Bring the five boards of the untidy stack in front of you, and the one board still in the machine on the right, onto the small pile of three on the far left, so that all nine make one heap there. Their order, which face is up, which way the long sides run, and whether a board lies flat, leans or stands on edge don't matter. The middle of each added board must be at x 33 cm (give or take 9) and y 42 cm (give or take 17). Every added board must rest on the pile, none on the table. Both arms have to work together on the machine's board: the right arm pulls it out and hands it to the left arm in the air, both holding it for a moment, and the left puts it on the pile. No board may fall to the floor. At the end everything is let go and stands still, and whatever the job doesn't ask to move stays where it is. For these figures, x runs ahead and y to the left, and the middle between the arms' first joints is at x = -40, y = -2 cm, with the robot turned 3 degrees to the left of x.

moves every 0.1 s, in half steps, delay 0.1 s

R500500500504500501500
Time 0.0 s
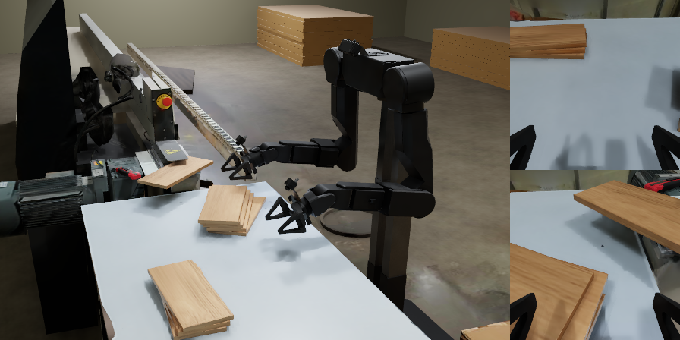C519 R470682748413537468467503594099e580677799 L509682642413539469467502594099e626677671

R497496501508500503500 L499500504
R497498501518502502479 L499500504
R498496499526504505479
R498492495531502507467
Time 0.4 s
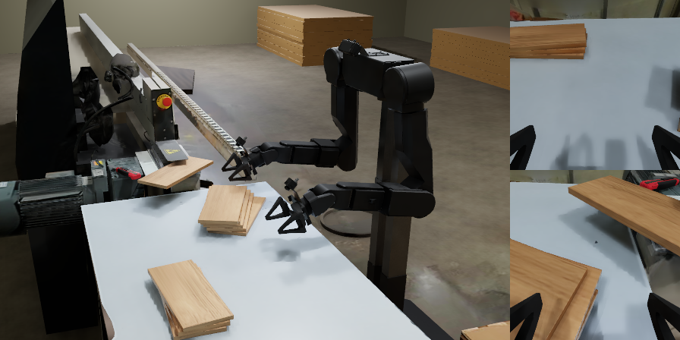C519 R471683750412540474469493595083e580677799 L509682642413539469467502594099e626677671

R497490490534502506480
R493486495534502506474
R487484500535504508487
R481484510537504509489
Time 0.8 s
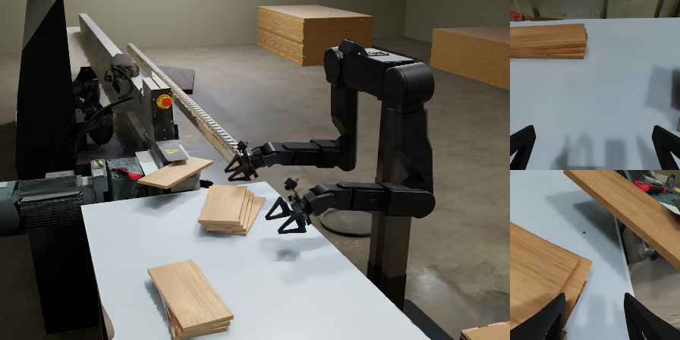C519 R471684751410543488473468591045e578677799 L509682642413539469467502594099e626677671

R481490519536502507500
R477494530540502508500
R473496539542504509500
R473496535540504506500
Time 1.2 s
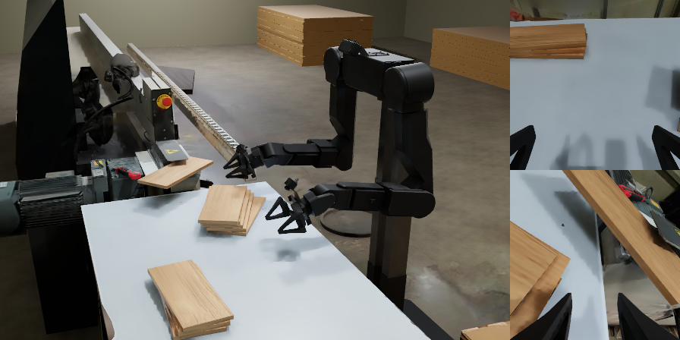C519 R469683755408540503478444580038e575677800 L509682642413539469467502594099e626677671

R473496533540504506500
R473494535540504508500
R474496537540504506500
R476498538543504505500
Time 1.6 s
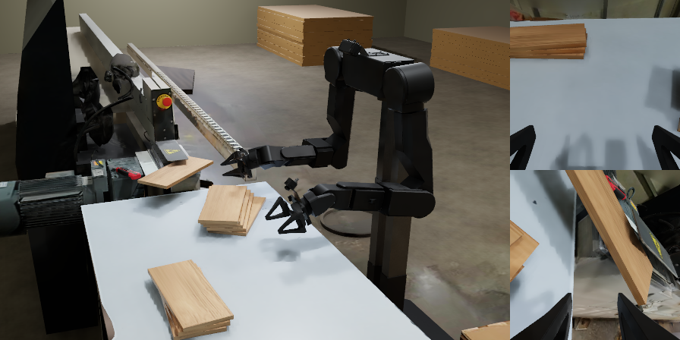C519 R466683762408534517483423562038e570676804 L509682642413539469467502594099e626677671

R474494537542504507500
R474496535540504506500
R474496537540504506500
R479496524525502502500
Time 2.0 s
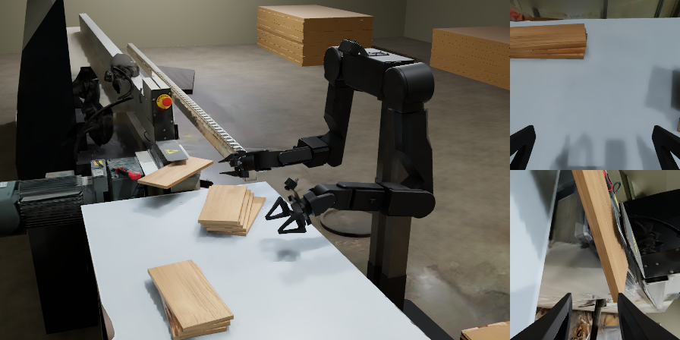C519 R464683769407524529488408538038e567674808 L509682642413539469467502594099e626677671

R479496522523502502500
R479492522526502505500
R478492526526502505500
R482494519518502504500
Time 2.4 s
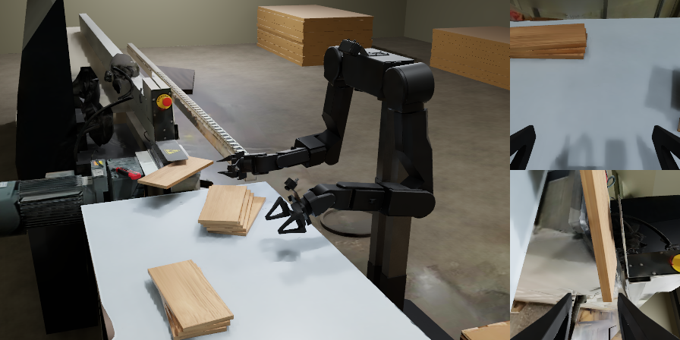C519 R462684773408518534490403523038e564673810 L509682642413539469467502594099e626677671

R484492514514502503500
R484492514516502504500
R481488517519502505500
R481492519518502504500
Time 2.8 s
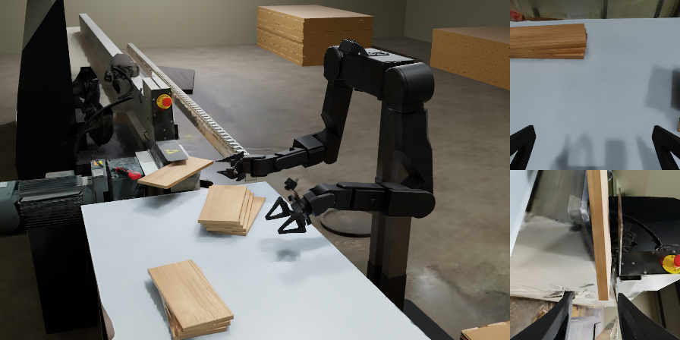C519 R461684776408513537491401513038e562672812 L509682642413539469467502594099e626677671

R482492515514500503500
R484492514514500503500
R486488510509500503500
R487490506
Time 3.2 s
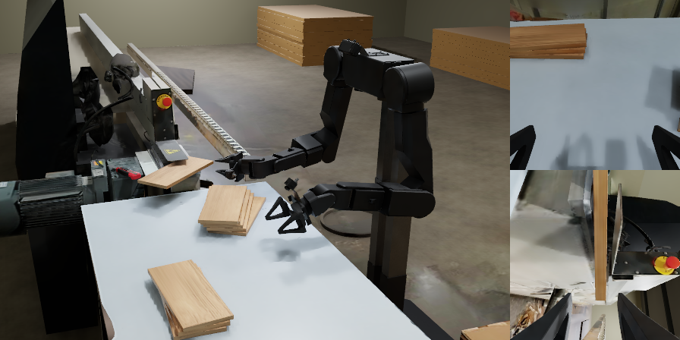C519 R460684778408509539492400505038e561671813 L509682642413539469467502594099e626677671

R488488504
R488488504
R488488504
R490490505
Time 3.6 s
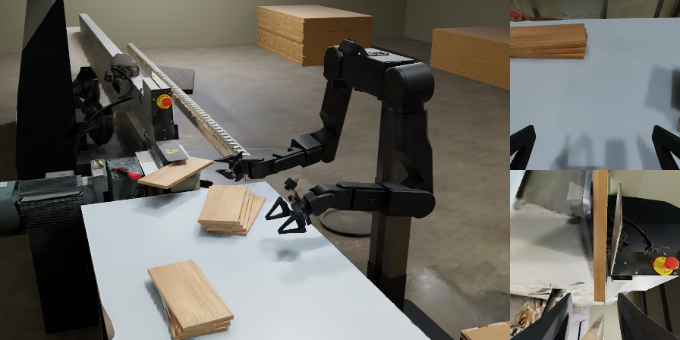C519 R459684778408508539493400505038e561671813 L509682642413539469467502594099e626677671

R495496502
hold
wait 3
R492500504
R482500508
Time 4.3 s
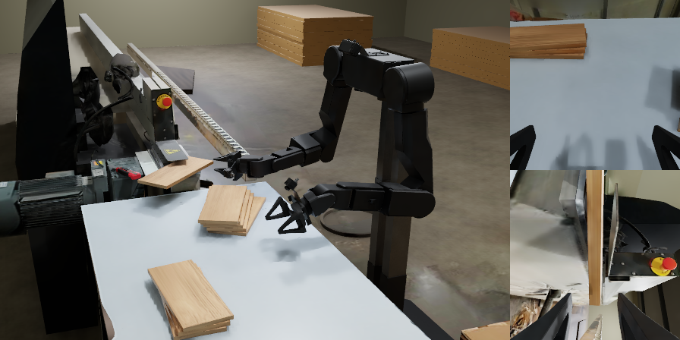C519 R459683779408508539493400504038e560671814 L509682642413539469467502594099e626677671

R469500514
R463500519
R465502519
R474502518
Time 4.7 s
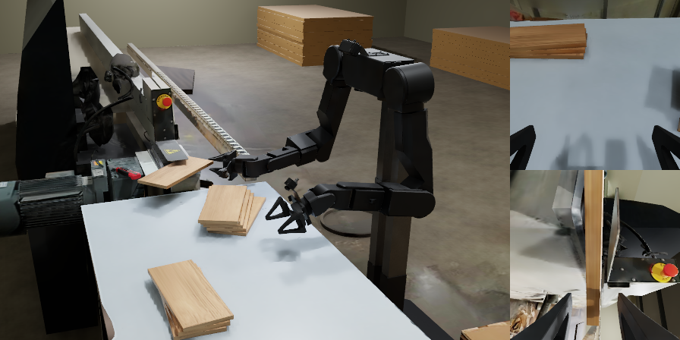C519 R453683779408507538494400502038e556670814 L509682642413539469467502594099e626677671

R481502519
R482502515
R482502515
R482500515
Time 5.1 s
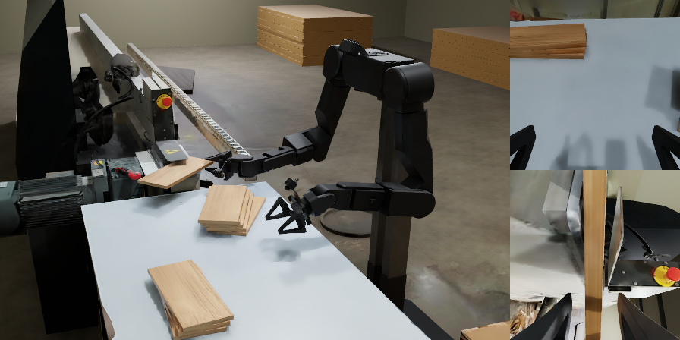C519 R449684781408507538493400502038e553669813 L509682642413539469467502594099e626677671

R486500516
R489500513
R491500512
R490500511
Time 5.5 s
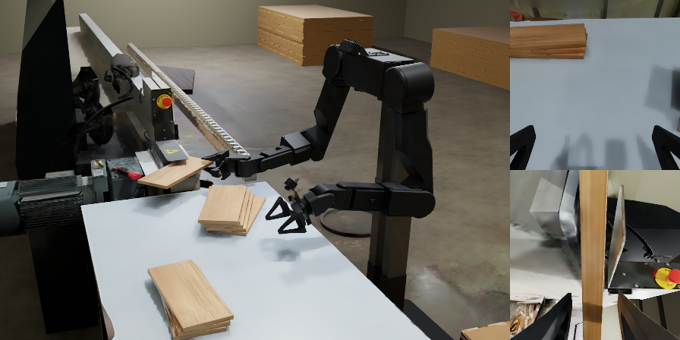C519 R447684782408507538493400502038e551669813 L509682642413539469467502594099e626677671

R492498510498502499492
R497498509498502499492
R499498508498502499496
R500498506
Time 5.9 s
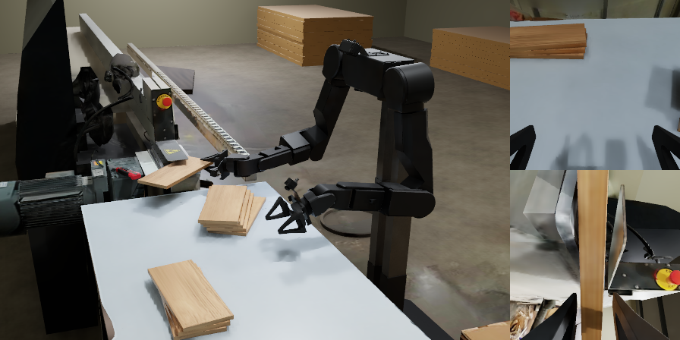C519 R446684783408507538493400502030e551668813 L509682642413539469467502594099e626677671

R500498506
R500498506
R500498506497502501470
R501500503497502501470
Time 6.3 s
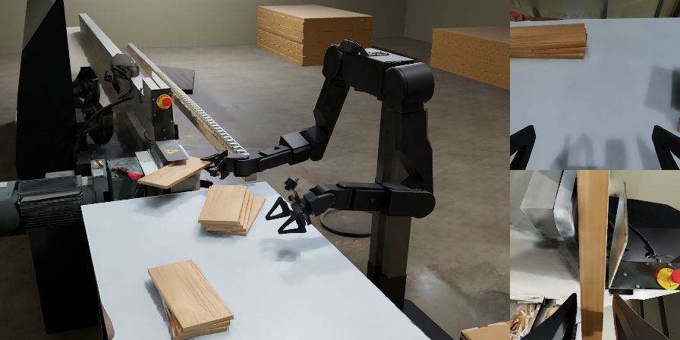C519 R446684784408508539493400502023e551668813 L509682642413539469467502594099e626677671

R500502500500500500483
R501504498501500498489
R503504499501500498489
R501504498500500500489
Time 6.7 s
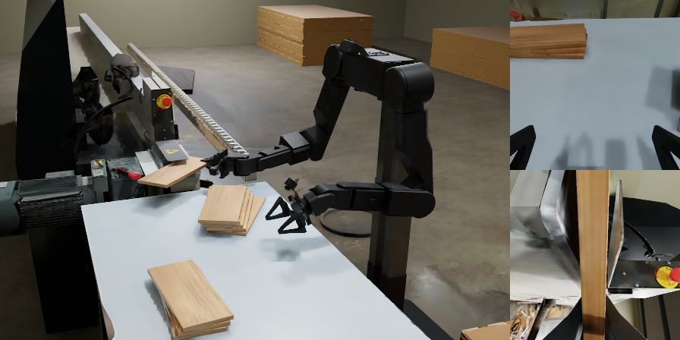C519 R446683784408507539494400503011e551668813 L509682642413539469467502594099e626677671

R501504498
R501504498
R501504498
R501504498
hold
R504502499 L501498503496500501500
R508500501 L502498505494502500500
R521494495501500503490 L505498515485506499500
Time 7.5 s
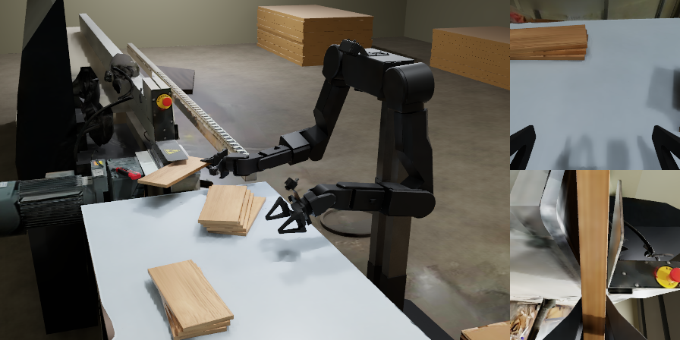C519 R446683784408507539494400503011e551668813 L509682641413538468467503594099e626677671

R532488488 L506492524477510500500
R554492473501498503490 L510488531470512500493
R567490456501498504490 L513482528464512500493
R549492458497496503490 L507486522481510500500
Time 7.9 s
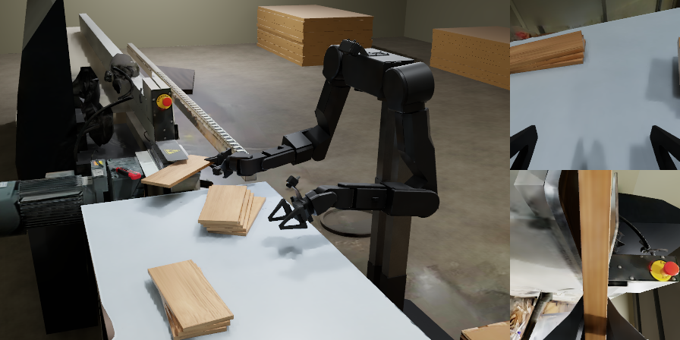C519 R451682784409505541495400500011e554669814 L511682645412533466472521594094e629676671

R547494447495492502490 L507486522483510500495
R553490441497490503490 L508480520471510502495
R553494442495492502490 L510486525477510500500
R541492445493484502490 L511488527477510500500
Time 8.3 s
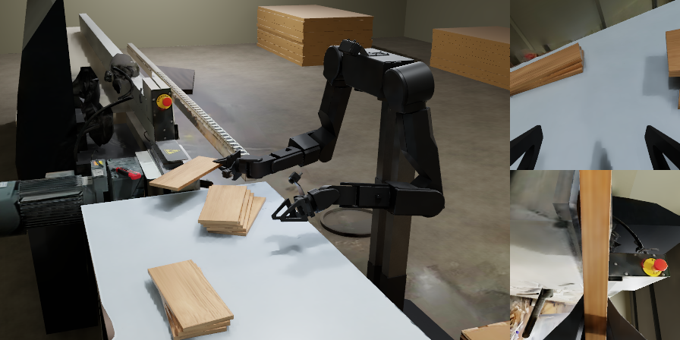C519 R459682777408504539495400499011e559671813 L512680649410528466477536591087e633675669

R536486447495476502490 L509480527467512503500
R531482443497466503490 L513480534466514500491
R518478445496460505490 L515484535465514498491
R507470445498460506490 L513480534463514502491
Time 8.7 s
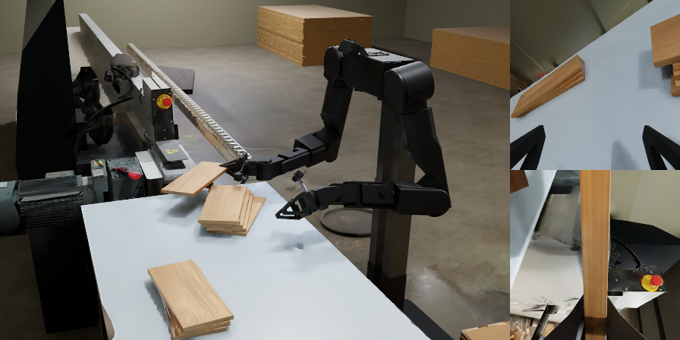C519 R464682766403505523495400500011e562671814 L515678654408521467484556581080e636674667

R509466439498460506490 L514480533465514502500
R510464431495460507490 L516484533467514499493
R508460431495460507490 L516484533464514500495
R504456431495460507490 L513480534465514502493
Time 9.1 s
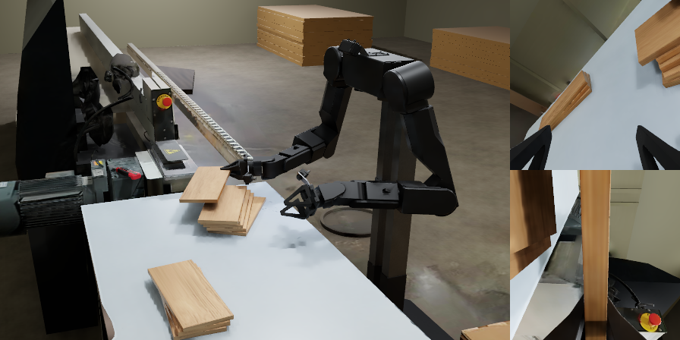C519 R466682754400506495494400499011e559668819 L518676660406514470491576564071e640672664

R498446429495460509490 L515484535466514500500
R496440428492460510490 L515484535464514500493
R499444427494460511490 L516484533464516500495
R500448428495460509490 L515482535466514500493
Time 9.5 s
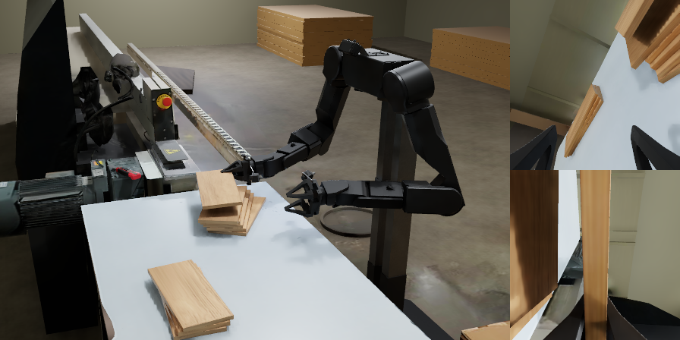C519 R467679741406506467494400498011e553666821 L520674666403507476496591542061e642670660

R500450430493460508490 L516482533466514500500
R496458458495478509490 L508486524483510500500
R495464466495482507490 L508488518483508500495
R502470460496476505490 L510486520478508501495
